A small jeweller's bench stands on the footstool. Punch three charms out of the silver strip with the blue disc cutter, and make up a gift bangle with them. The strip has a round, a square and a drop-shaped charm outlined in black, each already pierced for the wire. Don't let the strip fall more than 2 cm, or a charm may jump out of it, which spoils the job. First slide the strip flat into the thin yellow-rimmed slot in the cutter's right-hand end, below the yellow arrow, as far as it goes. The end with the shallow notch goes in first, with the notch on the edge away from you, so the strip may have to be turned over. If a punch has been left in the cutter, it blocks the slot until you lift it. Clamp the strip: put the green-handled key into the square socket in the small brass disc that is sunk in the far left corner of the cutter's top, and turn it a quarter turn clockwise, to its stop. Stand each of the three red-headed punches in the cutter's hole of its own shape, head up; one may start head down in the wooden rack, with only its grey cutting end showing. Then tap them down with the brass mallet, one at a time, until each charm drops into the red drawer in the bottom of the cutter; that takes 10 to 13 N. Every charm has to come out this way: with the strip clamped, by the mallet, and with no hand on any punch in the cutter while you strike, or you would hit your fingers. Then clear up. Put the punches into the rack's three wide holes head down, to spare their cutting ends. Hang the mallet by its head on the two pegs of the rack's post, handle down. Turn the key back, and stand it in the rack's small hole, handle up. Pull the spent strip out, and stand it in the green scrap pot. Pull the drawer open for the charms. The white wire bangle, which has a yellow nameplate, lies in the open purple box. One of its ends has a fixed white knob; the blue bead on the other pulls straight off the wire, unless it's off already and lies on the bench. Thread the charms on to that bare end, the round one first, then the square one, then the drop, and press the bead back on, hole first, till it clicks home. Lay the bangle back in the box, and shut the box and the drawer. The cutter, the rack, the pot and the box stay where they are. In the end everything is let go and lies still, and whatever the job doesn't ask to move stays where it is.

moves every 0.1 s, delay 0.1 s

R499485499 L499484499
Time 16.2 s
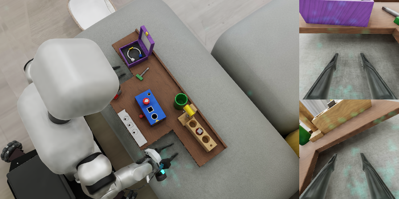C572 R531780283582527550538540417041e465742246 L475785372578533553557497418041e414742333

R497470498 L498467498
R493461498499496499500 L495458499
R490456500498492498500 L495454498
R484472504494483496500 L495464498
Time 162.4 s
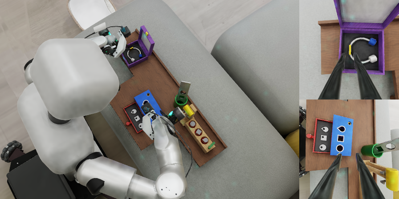C572 R511743310488578562582472550026e517695243 L484765390555577534552500415018e420734357

R490505491500521517500
R491505492500519516500
R493503495500515512500
R495502496500510508500
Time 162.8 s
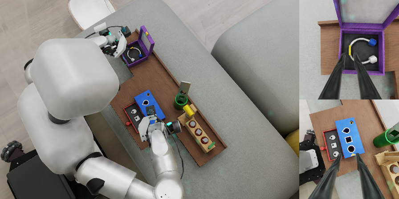C572 R507745307489575565597495523026e515697239 L484765390555577534552500415018e420734357

R498501498500505504500
hold
hold
hold
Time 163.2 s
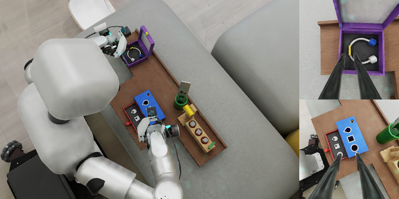C572 R506746306489574566599500516026e515698238 L484765390555577534552500415018e420734357

L502507501
L504514503500502500500
L505515503
L505512503
L504508501
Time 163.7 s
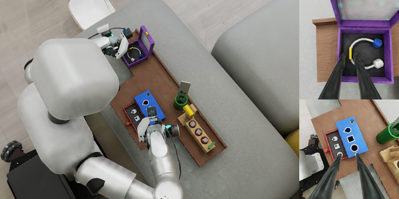C572 R506746306489574566599500516026e515698238 L485770391555577533551500414018e423735357

L502505500
L501503500
hold
L500500500500501500483
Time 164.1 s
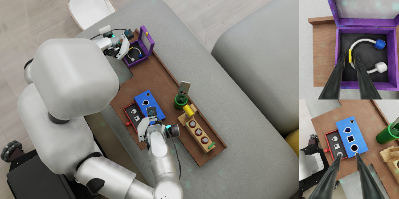C572 R506746306489574566599500516026e515698238 L486772392555577533551500414018e424735356

L500500500500501500483
hold
hold
hold
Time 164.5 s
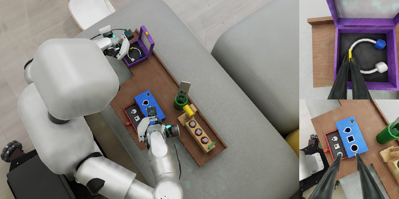C572 R506746306489574566599500516026e515698239 L486772391556577532550500413003e424735357

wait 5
R487502510501495498500 L500494500
R473504520503489497500 L500488500
R459506529505483497500 L497483490494500501498
R453507534505481496500 L494480479487501502498
R458508530504484496500 L492486466480504503498
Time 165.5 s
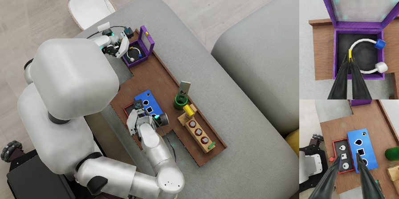C572 R494747316481571567594494533026e517702249 L486767388555580526549494413003e422734357

R466508525503487497500 L490493457474505504498
R481510515501492498500 L488496454472504504498
R492511507e496512508 L489496453471504504498
R497507502e497509501 L489498452471505504498
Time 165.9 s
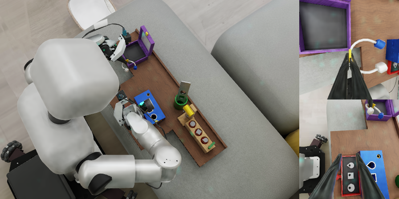C572 R483751325474570567588488546026e517707262 L481763369550586489545463418003e419735355

R498502501 L489500453472505504498e491501497
R500500501 L489503453471504504498e490500497
L488505453472505505498
L489505455473505505498
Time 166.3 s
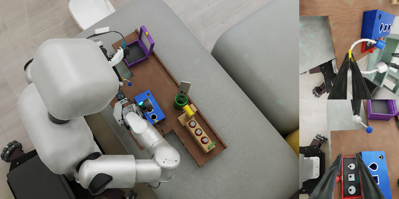C572 R482752325474570566588489547026e516709262 L477763349543575450542434438004e416736353

L489505458474504504498
L492504469481503503498e495500497
L494503478487503503498e496497505
L496502491495502502498
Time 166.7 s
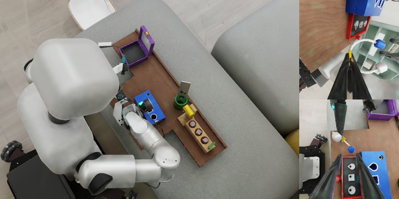C572 R482752325474570566588489547026e516709262 L473765333536556425543419461004e414738349

L499500498
hold
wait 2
R499506501501500500500
R498511503502500500500
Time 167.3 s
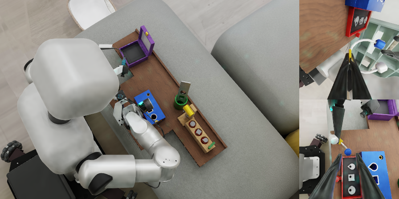C572 R482752325474570567588488547026e516709263 L473765332535554423543418462004e414738349

R497513503
R497511503
R498508502
R499506501
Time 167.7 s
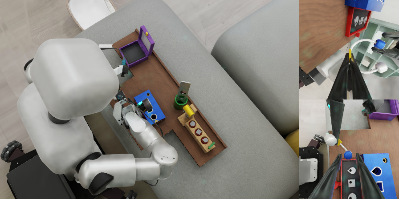C572 R481757327474569568588487547026e515712264 L473765332535554423543418462004e414738349

R499503500
R499502499
R499501499501500500473
R499501499501500500473
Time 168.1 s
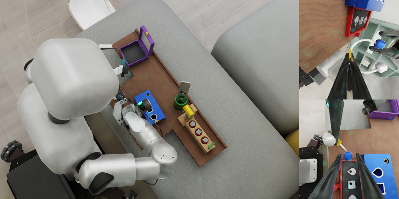C572 R481758327474568568588487547020e514713265 L473765332535554423543418462004e414738349

R500501499500500500487
R500501499499500501487
R500501499499500501487
hold
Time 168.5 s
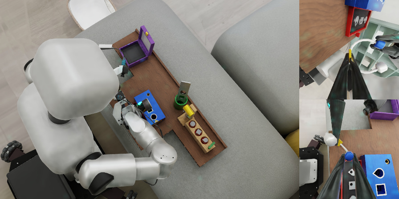C572 R481758327473568568588488547013e514713265 L473765332535554423543418462004e414738349

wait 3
R501498499
R501496498
R501493498
R501492498
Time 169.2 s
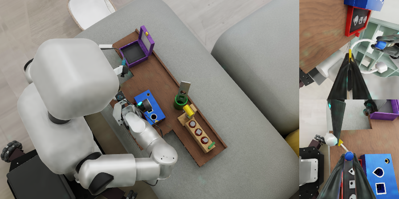C572 R481757327473568568587488547013e515712264 L473765331535554423543418462003e414738349

R507494489498502499490
R512495481496504500490
R520508469492507501490
R527521459488510500490
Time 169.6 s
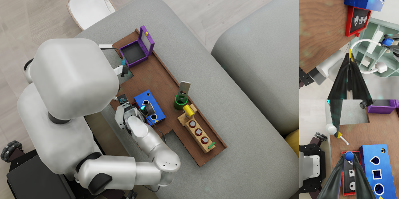C572 R485756320476572565590490543013e516709258 L473765332535554423543418462004e414738349

R529526456487511501490
R529525456487510501490
R526523463489509501490
R520520471491507501490e494502482
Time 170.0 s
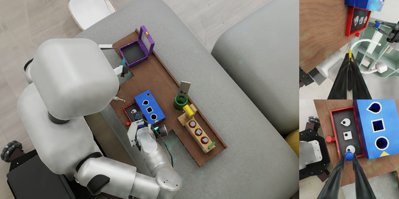C572 R498766302485583553595498530013e515707246 L473765332535554423543418462004e414738349

R511518484495504500490e495508492
R504517495
R499511500
R498505501
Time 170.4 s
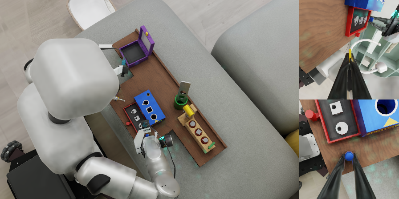C572 R502774296488587549597500525013e514709242 L473765332535554423543418462004e414738349

R499502502
R499502501
hold
hold
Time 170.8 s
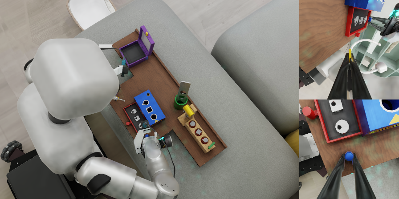C572 R502775296487587548597500525013e514710243 L473765332535554423543418462004e414738349

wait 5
R500500500500500500514
R500500500500500500513
R500500500500500500510
hold
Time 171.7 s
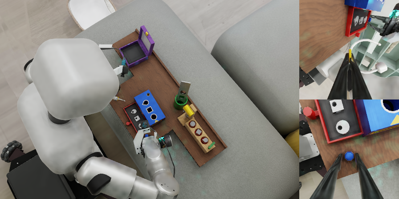C572 R502775296487586549597500525024e514710242 L473765332535554423543418462004e414738349

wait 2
R500488499
R500477498
R494475514505504501500
R485477529509507502500
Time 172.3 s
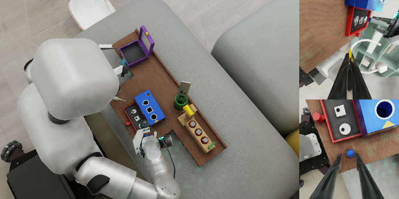C572 R501769296488586550597500524025e514708241 L473765332535554423543418462004e414738349

R487492522506504502500
R494507510
R498507504
R499502501
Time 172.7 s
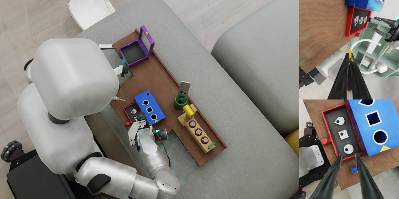C572 R497767304489582556598500519025e514710245 L473765332535554423543418462004e414738349

hold
hold
R499507502501501500500
R498514504501503500500
R497515503
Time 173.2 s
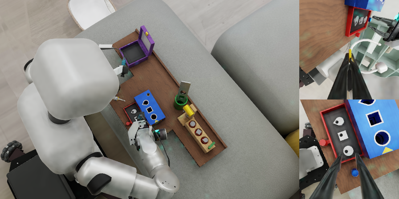C572 R497769305490582557599500517025e514712246 L473765332535554423543418462004e414738349

R498513503499501500500
R499509502
R499506502
R500503501
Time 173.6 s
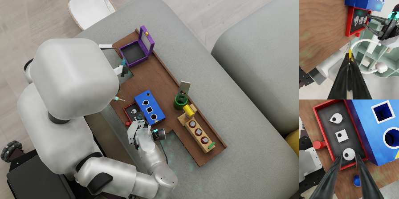C572 R497774306491582557599500515025e513715248 L473765332535554423543418462004e414738349

hold
R499500499500500500474
R499500499500500500474
R499500500500500501480
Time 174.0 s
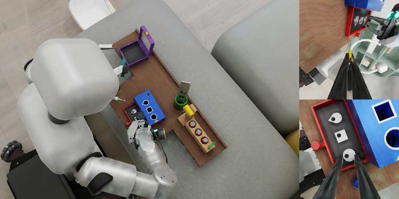C572 R497774306491582557599500515020e513715249 L473765332535554423543418462004e414738349

R500500500500500500480
R500500500500500500480
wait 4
R500497500
R500494500
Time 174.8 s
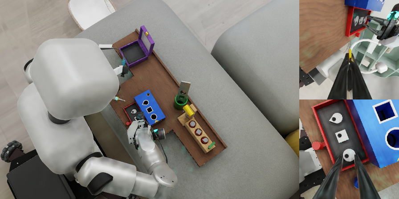C572 R497774306491582557599500516020e513715249 L473765332535554423543418462004e414738349

R497482506503500500490
R493471512506500500490
R484466525512500500490
R476464535516499501490
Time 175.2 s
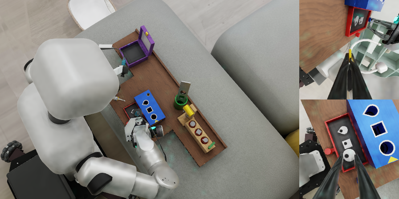C572 R494766310490578562599500515020e514713249 L473765332535554423543418462004e414738349

R473465536516498501490
R476467534516498501490
R484484524511498501490e494513513
R492500515505499500490e492515507
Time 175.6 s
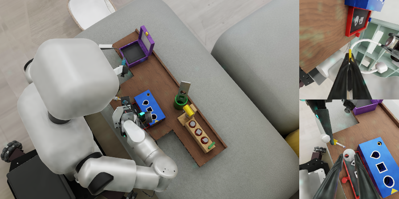C572 R484753324488562577598498517020e513716256 L473765332535554423543418462004e414738349

R497506507
R499503503
R500501502
R500501501
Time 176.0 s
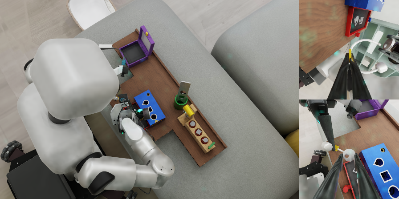C572 R482754326488561579598498517020e512719258 L473765332535554423543418462004e414738349

hold
hold
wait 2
R500502500
R499503500499500500490
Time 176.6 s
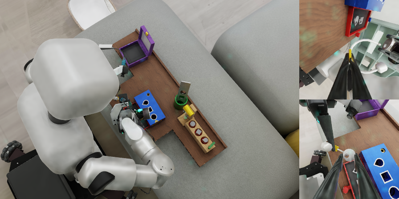C572 R482754327488560579598497517020e511720258 L473765332535554423543418462004e414738349

R499505501
R500506502
R499506501
R499506501
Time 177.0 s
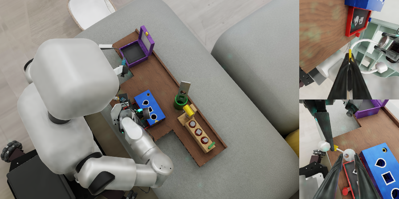C572 R482756327488561578598498517020e511720259 L473765332535554423543418462004e414738349

R500505501
R500503501e496506497
Re496506497
hold
